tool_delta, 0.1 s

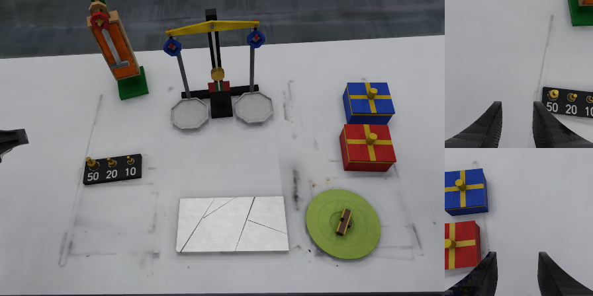R 352 380 259, 12 79 60, 98 1 -20, 33. L -362 367 243, -13 79 60, 97 -1 23, 25. Camera 569, -6 85 52, 100 7 0

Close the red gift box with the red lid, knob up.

done
